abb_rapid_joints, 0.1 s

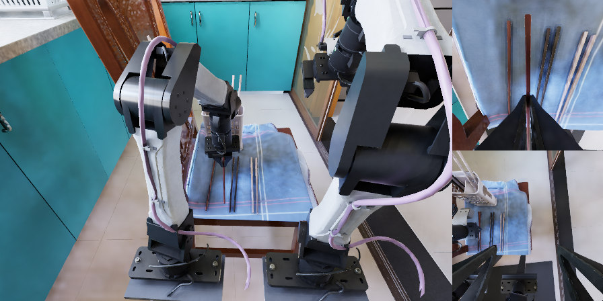R joints -12 74 92 -79 -6 -11, 279 -191 323, 49 0 -87, 1 -100 1, 90. L joints -16 100 63 -47 -2 -21, 311 66 71, 11 1 -99, 9 -100 0, 5. Camera -240 1 556, 78 8 -62, 7 -100 -4
T_ROB_R: MoveAbsJ [-12.1,74.5,91.7,-78.6,-5.8,-11.1], vmax, fine, tool0;
T_ROB_R: g_MoveTo 89.6;
T_ROB_L: MoveAbsJ [-15.9,99.9,62.8,-47.2,-2.2,-21.2], vmax, fine, tool0;
T_ROB_L: g_MoveTo 4.8;

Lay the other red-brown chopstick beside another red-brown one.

T_ROB_L: MoveAbsJ [-8.3,100.8,61.7,-45.3,-0.9,-8.8], vmax, fine, tool0;
T_ROB_L: g_MoveTo 0.0;
